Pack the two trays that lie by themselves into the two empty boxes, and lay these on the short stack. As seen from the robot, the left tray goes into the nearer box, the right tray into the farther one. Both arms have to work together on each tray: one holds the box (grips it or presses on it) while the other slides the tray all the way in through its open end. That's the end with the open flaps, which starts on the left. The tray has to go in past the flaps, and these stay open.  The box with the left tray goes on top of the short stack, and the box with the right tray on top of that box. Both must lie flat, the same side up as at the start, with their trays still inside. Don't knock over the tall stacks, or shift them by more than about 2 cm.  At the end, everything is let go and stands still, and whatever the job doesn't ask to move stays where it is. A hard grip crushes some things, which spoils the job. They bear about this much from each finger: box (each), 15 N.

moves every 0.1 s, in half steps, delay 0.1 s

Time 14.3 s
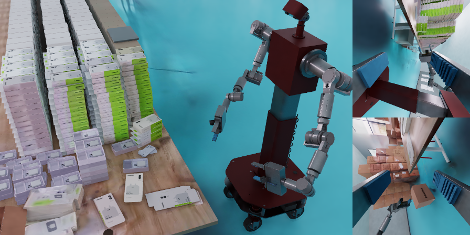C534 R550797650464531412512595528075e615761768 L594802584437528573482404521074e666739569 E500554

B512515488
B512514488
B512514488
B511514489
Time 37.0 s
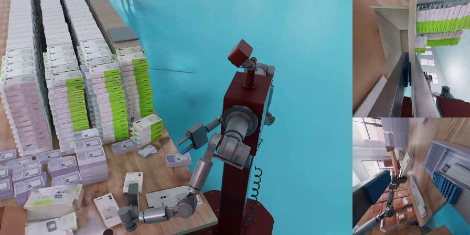C534 R501804630420531448526595517074e623785691 L445812568495522597500402522002e505768491 E500554

L501484502506500500500
L500484500506500500500
L500486500506500500500
L500486500
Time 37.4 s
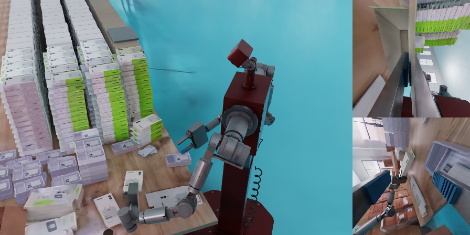C534 R501803630420530448526595517074e623785690 L445810568495519598500402519002e505768491 E500554

L500488500504500500500
L500490500
L500490500503500501500
L500490500504500500500
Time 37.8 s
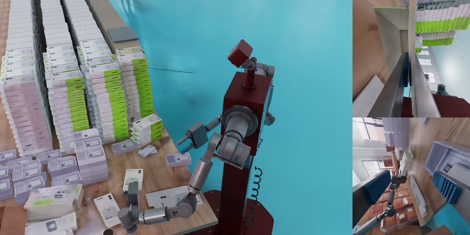C534 R501803630420530448526595517074e623785690 L445808568495516599500401516002e505768491 E500554

L500492500
L500492500503500501500
L498492501
L498492501504500500500
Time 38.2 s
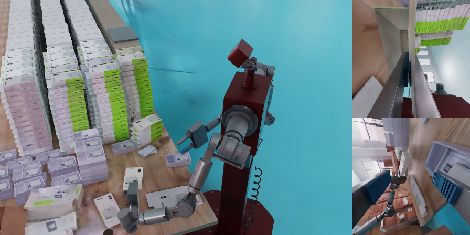C534 R501803630420530448526595517074e623785690 L445806568495514599500401514002e505768492 E500554

L500492500
L500490500
L500490500504500500500
L500492500
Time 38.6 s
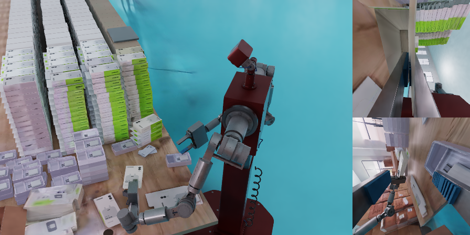C534 R501803630420530448526595517074e623785690 L445804568495511599501401511002e505768492 E500554

L500492500
L500492500502500499500
hold
hold
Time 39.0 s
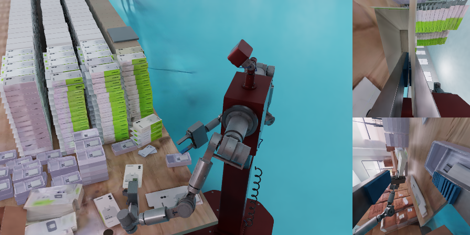C534 R501803630420530448526595517074e623785690 L445803568495509599500400509002e505768492 E500554

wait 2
B496498505
B492495511
B488492515
B486491517
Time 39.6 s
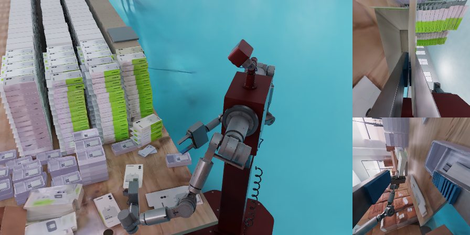C534 R502803630420530448525595517074e623785691 L446803568495509599500400509002e507768492 E500554

B485491517
B485491517
B485491517
B485490518
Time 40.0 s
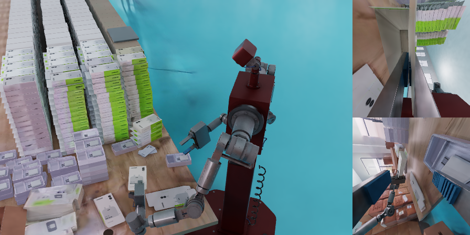C534 R505803629422530445525595518074e625785694 L452803564491509599500400509002e515768491 E500554

B485490518
B485490518
B485490518
B485491518
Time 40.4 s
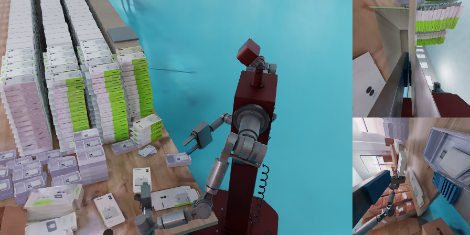C534 R509803628424530442524595519074e626785697 L458803562488509599500400509002e523768490 E500554

B485491517
B485491517
B485490517
B485490518
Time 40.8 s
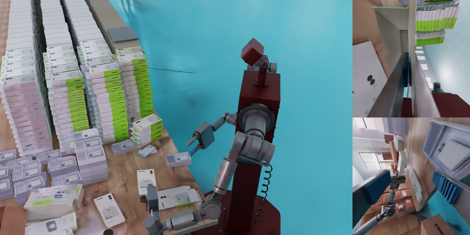C534 R513803626427530439523595519074e627785700 L465803558484509598499400509002e533768490 E500554

B485490518
B485490518
B485490518
B485490517
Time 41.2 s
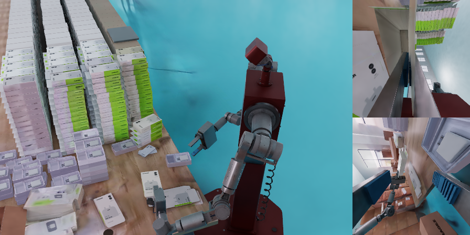C534 R517803625429530437523595520074e629785703 L471803555480509598499400509002e542768489 E500554

B486490517
B486489517
B486489518
B486489518
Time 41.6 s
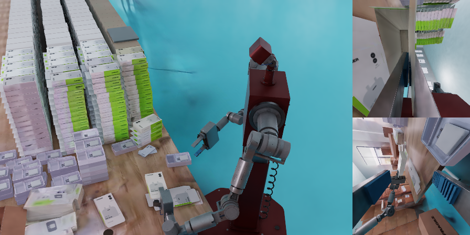C534 R521803624431530434522595521074e630785706 L478803553477509597499400509002e551768490 E500554

B486489518
B486489518
B486489517
B486489517
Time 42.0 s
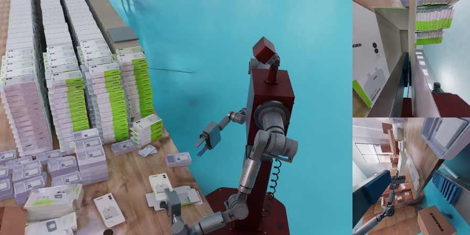C534 R525803624434530432521595522074e631785710 L485803551473509596498400509002e560768490 E500554

B486489518
B486489518
B486489518
B486489518
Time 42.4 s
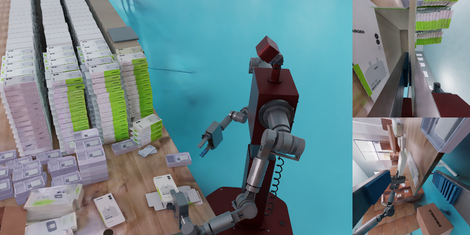C534 R529803623436530429520595523074e631785713 L492803549469509595498400509002e569768491 E500554

B486489517
B486489517
B486489517
B486489518
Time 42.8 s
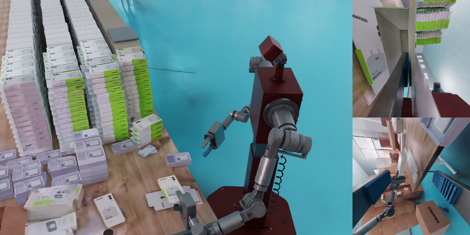C534 R533803623439530427519595523074e632785716 L498803547466509594498400509002e578768492 E500554

B486489518
B485489518
B485489517
B485489517
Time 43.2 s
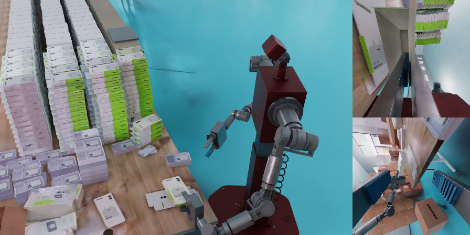C534 R538803623442530425519595524074e633785720 L505803546463509592497400508002e587768494 E500554

B486489517
B486489517
B486489518
B486489518
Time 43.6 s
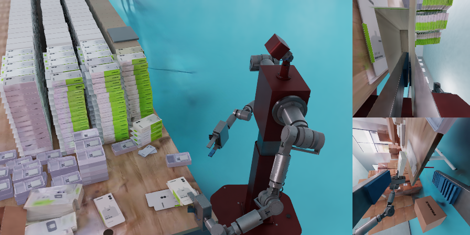C534 R542803623444530423518595525074e633785723 L512803545459509591497400508002e596768496 E500554

B486489518
B486489518
B486489517
B486488517
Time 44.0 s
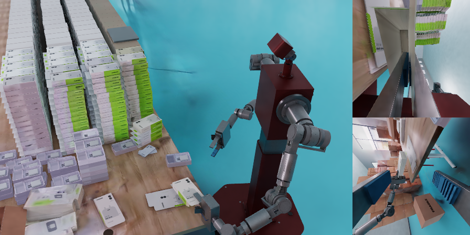C534 R546803623447530421517595525074e634785727 L519803544456509589497400508002e604768498 E500554

B485488518
B485489518
B485489518
B486489518
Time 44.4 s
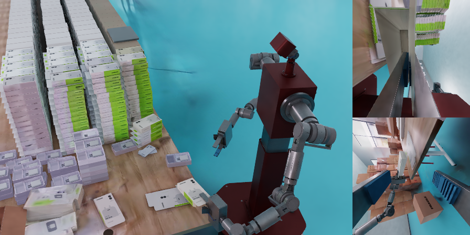C534 R550803623450530419516595526074e634785730 L526803543453509588496400508002e613768500 E500554

B486489517
B486489517
B486489517
B486489518
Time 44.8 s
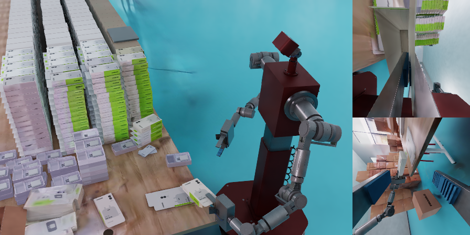C534 R554803624453530417515595527074e634785734 L533803543450509586496400508002e622768503 E500554

B486489518
B486489518
B485489518
B485489517
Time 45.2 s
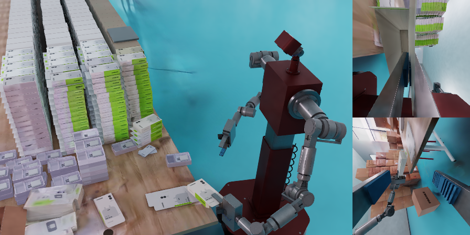C534 R558803624456530415514595527074e634785737 L540803542446509584496400508002e630768506 E500554

B485489517
B486489517
B486489518
B486489518
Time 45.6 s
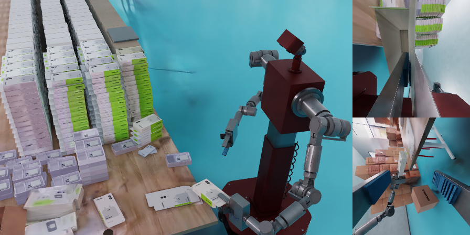C534 R562803625459530414513595528074e634785740 L547803543443509582496400508002e638768510 E500554

B485489518
B485489518
B485489517
B486489517
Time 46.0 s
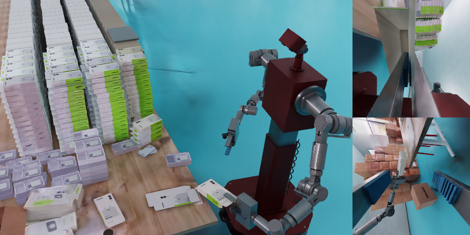C534 R566803626463530412512595528074e634785744 L554803543440509580495400508002e647768513 E500554

B486489517
B486489517
B485489518
B485489518
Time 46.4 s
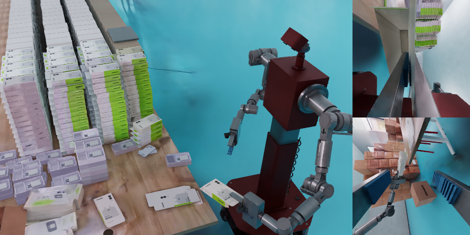C534 R570803627466530411511595528074e633785747 L561803544438509578495400507002e655768517 E500554

B485489518
B486489518
B486489517
B486489517
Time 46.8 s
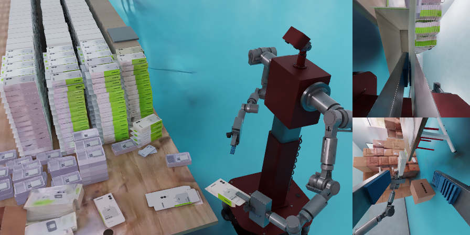C534 R574803628469530410510595529074e633785751 L568803544435509575495400507002e663768522 E500554

B485489517
B485489518
B489492513
B494494507
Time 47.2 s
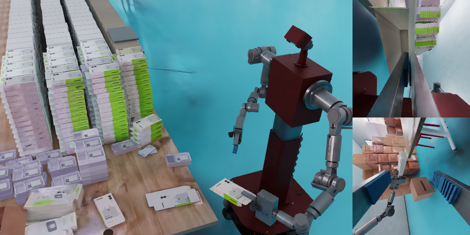C534 R578803629472530409509595529074e632785754 L575803546432509573495400507002e670768526 E500554

hold
hold
hold
hold
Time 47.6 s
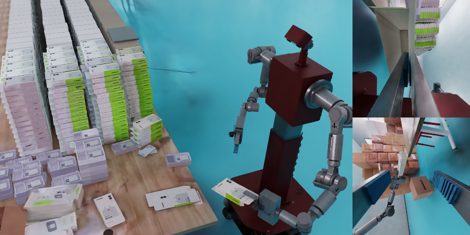C534 R579803630473530409508595529074e632785755 L577803546431509572494400507002e673768528 E500554

hold
R494502500 L490498509498496499500
R487504501499504502500 L483496517497492497500
R482504502497506503500 L482496519497490497500
R482506502 L482498519497490497500
R482506502497504501500 L482498519495490496500
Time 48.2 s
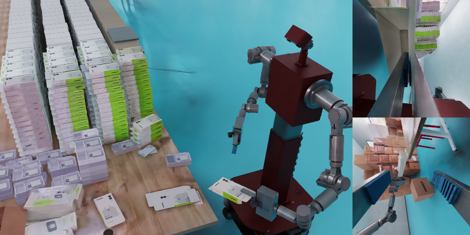C534 R576804630471529409509596528074e632785754 L573801549427511568492401508002e678772531 E500554

R485504501497506501500 L484498515495492496500
R485504501497506501500 L485498518497492497500
R482506502497504501500 L482500519498490499500
R482504502497504501500 L482500519498490499500
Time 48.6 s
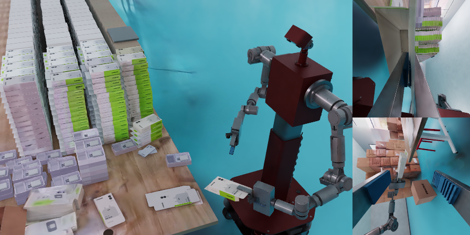C534 R573806630467527410509596526074e633785753 L570801552424515563489401511002e683774533 E500554

R483504500499506502500 L482500519499490497500
R483506500499506504500 L482500519499490497500
R485504501 L484500515498492499500
R485504501497504501500 L484500515498492499500
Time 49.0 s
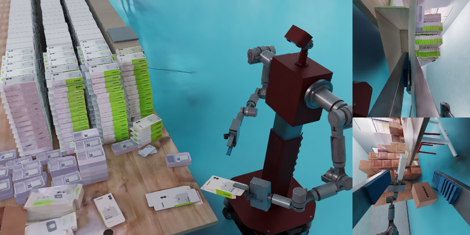C534 R569807630463525411508597524074e634785751 L565801557419517556487401511002e686777537 E500554

R483506500496506500500 L482500519499492497500
R484506503497506501500 L480500518499492497500
R482504502497504501500 L480500518500490500500e501512526
R482506502497504501500 L482500519500490500500e502514529
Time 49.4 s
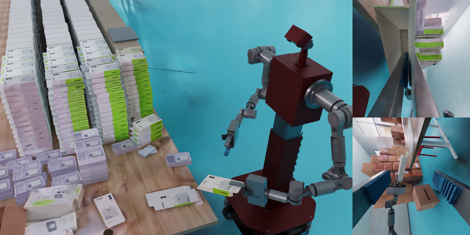C534 R565808631460523411508597522074e635785750 L562801560416518551485402511002e687778539 E500554

R485506501499506502500 L483500517498492499500
R485504501497506501500 L483500517498492499500
R483504500497504501500 L482500519500490500500
R482504502497504503500 L482502519500490500500
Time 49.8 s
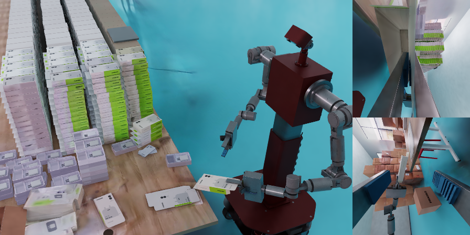C534 R562810631456521413508598520074e635786747 L557801564412519544484402510002e687781544 E500554

R482504502497506503500 L482502519500492500500
R482506502497506501500 L480500518500492500500
R485504501 L483500517498492499500
R485504501499504502500 L483500517498492499500
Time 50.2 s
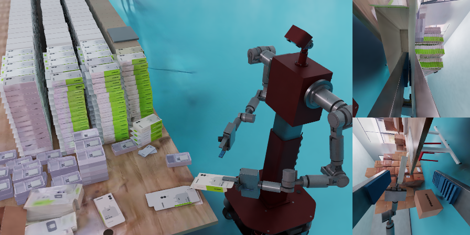C534 R558812631453519414508598518074e636786745 L553801568410519538483402509002e686783548 E500554

R484506503497506501500 L480500518500490500500
R483504500497506501500 L482502519499490502500
R482504502497504503500 L482502521499490502500
R482504502497504503500 L480500520502490501500
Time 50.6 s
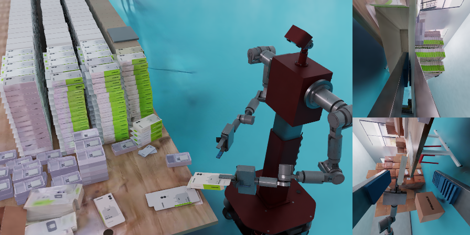C534 R554813632449517416507599516074e636786743 L549802572407519532483402508002e685785556 E500554

R485506501499504502500 L483500517500492500500
R485504501497506501500 L484500515499492502500
R482504502497506501500 L481502516501490503500
R483504500497504501500 L480502518502490501500
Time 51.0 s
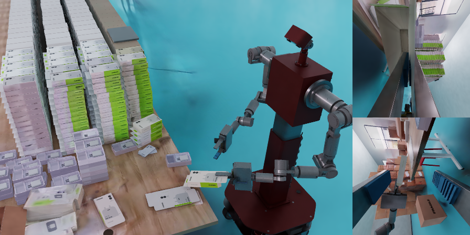C534 R551815632446515417507599514074e635786741 L545802576405517525484402507002e682787568 E500554

R482504502497504501500 L480502520500490500500
R482506502497506501500 L482502519499490502500
R485506501497506501500 L484500515501492503500e491496531
R485504501497504501500 L483502517501492503500e488496526
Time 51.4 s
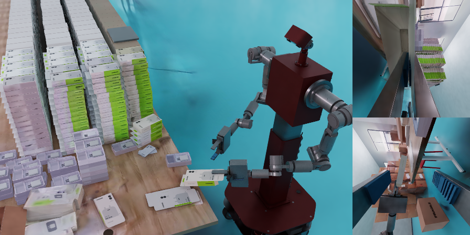C534 R547816632443513419506599512074e634786738 L541802580403516518484401505002e678787581 E500554

R482504502497504501500 L482502519501492503500
R482504502497506501500 L480502520501490503500
R483504500497506503500 L480502518501490503500
R483504500497504503500 L482502519501490503500
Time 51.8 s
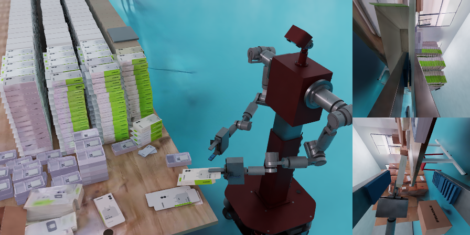C534 R544817633439511421505599510074e633786735 L537803584402514512486401504002e676786588 E500554

R484504503497504501500 L484502515499492502500
R485504501497506501500 L483502517501492503500
R483504500 L481502516500490504500
R482504502497504501500e482500497 L480502518500490504500
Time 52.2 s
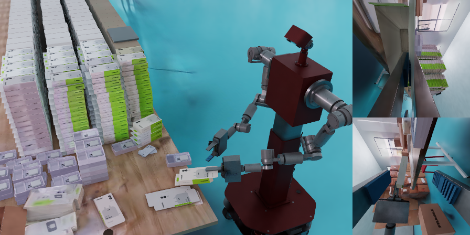C534 R540819633437509423504600508074e631785733 L534805587401513506487401502002e673784594 E500554

R482504502497506501500 L480504518501490503500
R482506502497506501500 L480502518501490503500
R485498501e480488490 L483496517500492504500e479486492
R485502501497504501500 L483502517500492504500
